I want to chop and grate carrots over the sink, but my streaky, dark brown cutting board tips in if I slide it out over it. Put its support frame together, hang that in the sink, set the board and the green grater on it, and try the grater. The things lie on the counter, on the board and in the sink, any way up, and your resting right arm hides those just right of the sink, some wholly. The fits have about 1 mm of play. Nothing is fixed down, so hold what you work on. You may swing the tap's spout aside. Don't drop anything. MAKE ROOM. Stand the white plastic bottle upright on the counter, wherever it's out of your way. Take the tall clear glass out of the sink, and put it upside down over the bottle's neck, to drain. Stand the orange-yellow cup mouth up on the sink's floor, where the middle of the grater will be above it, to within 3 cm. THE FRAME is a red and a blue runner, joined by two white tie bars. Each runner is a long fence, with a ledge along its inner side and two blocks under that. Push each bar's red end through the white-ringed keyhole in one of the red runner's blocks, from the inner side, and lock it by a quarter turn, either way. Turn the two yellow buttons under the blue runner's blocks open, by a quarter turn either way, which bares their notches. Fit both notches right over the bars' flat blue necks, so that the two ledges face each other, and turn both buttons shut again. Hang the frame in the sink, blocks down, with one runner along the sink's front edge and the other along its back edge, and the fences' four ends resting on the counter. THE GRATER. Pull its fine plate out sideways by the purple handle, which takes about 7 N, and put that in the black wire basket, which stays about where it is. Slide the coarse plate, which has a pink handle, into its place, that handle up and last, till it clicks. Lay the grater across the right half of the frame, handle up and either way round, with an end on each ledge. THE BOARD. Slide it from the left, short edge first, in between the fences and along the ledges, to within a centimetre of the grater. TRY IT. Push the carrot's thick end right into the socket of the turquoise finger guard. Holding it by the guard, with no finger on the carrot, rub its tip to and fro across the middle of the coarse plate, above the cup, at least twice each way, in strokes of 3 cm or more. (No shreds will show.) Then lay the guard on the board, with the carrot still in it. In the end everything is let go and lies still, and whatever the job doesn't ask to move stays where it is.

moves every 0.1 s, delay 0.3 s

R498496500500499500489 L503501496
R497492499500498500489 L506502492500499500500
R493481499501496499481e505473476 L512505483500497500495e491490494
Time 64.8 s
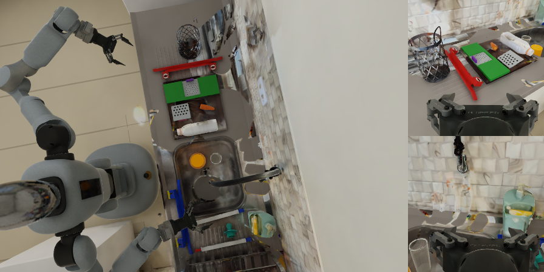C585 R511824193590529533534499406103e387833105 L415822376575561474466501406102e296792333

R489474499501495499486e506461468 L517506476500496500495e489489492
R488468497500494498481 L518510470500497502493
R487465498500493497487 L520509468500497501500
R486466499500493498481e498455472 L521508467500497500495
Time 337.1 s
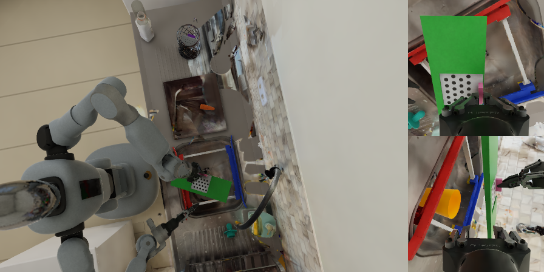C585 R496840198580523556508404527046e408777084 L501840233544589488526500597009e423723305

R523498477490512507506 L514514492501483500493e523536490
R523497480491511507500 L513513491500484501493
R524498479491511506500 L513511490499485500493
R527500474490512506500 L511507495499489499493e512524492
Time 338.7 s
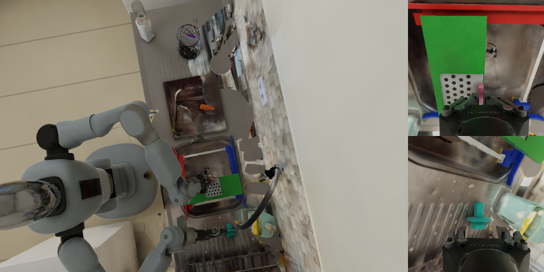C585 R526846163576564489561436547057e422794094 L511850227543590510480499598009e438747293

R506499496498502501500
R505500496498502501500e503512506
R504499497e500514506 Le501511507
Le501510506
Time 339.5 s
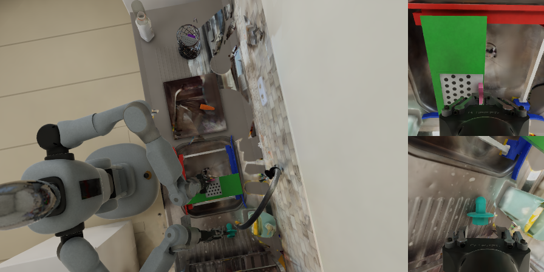C585 R528846160574565484564439547057e423799097 L510850227543590510480499598009e439753296

hold
hold
hold
hold
hold
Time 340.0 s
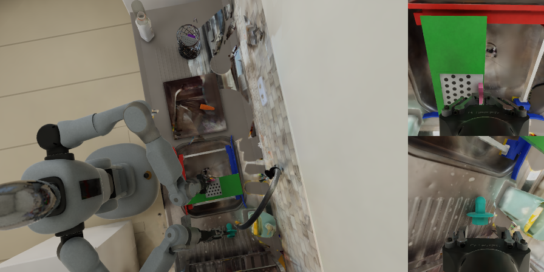C585 R528846161574565484564439547057e423799097 L511850227543590510480499598009e439753296

L500503501
L499506501499501500493
L499509501
L497511502
L497512500499501501493
L497512501e500513507
L497510501e500513506
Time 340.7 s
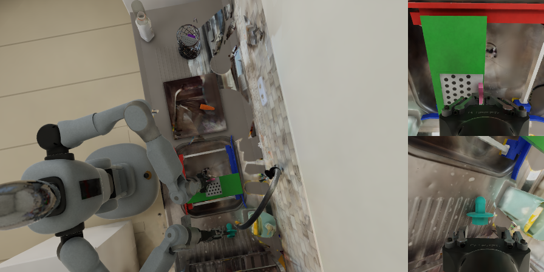C585 R528846161574565484564439547057e423799097 L511852228543590509480500598009e439754297

L494508499499500502493
L494505497
L495504498499500502493
L497505498
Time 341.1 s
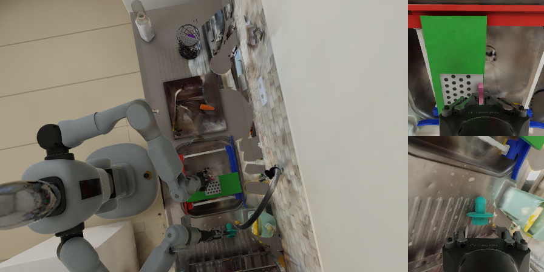C585 R528846161574565484564439547057e423799097 L510856228542590508481501598009e439758299

L499505498499500503493
L500505499499500503493
L501504499
L500504498499500502493
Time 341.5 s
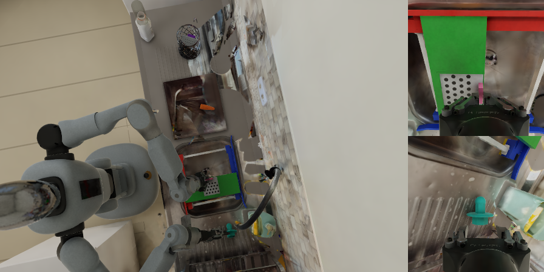C585 R528846161574565484564439547057e423799097 L508858228540591507481501598009e439759299

L500504498
L501504498499500502493
L500504497499501503493
L500504498
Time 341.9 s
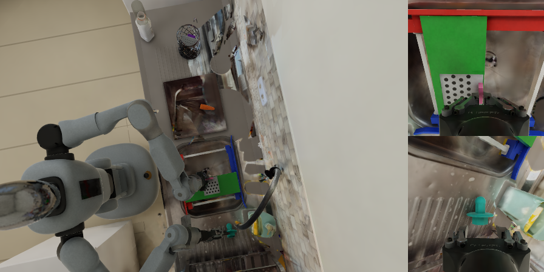C585 R528846161574565484564439547057e423799097 L509860228537593506480501598009e440760299

L501503498
L500502498
L499501498
L499501498
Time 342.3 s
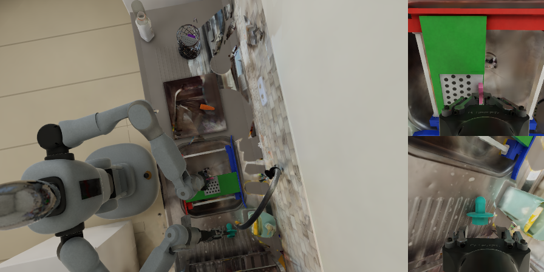C585 R528846161574565484564439547057e423799097 L509861228535594505481502598009e440761299

L499501498
L499501498
L499501498
L499501498
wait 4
L499501500500500501519
L499501500500500501519
L500500501500500500515
hold
